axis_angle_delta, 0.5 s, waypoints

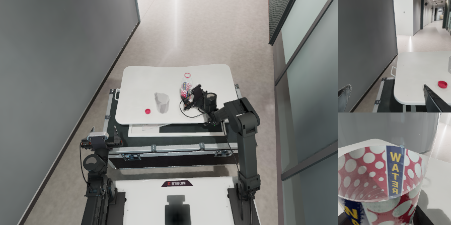R 520 -82 62, 76 62 -20, 63 -78 -1, 62. L 249 311 173, 100 5 4, 5 -100 -8, 88. Camera -161 13 904, 55 1 -83, -3 -100 -3

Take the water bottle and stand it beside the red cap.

right position: 0.0 0.0 1.4; rotation: -0.05 0.14 0.99 0.9; gripper: 5.6
left position: 1.1 -2.6 4.0; rotation: 0.15 0.44 -0.88 8.2
